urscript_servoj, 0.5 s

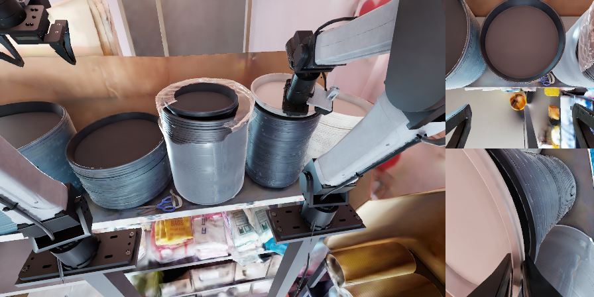R joints -4 68 45 -34 10 105, 299 -299 396, 53 -21 -82, -76 31 -57, 12. L joints 14 76 98 -84 5 12, 271 300 583, 48 2 -88, 1 -100 -2, 98. Camera -230 1 697, 77 -12 -62, -16 -99 0
servoj([-0.0663, 1.1828, 0.7892, -0.5941, 0.1682, 1.8331]) # right
rq_move(224) # right
servoj([0.2380, 1.3296, 1.7168, -1.4646, 0.0939, 0.2095]) # left
rq_move(0) # left

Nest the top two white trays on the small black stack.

servoj([-0.0615, 1.2192, 0.7835, -0.5835, 0.2035, 1.8403]) # right
rq_move(255) # right
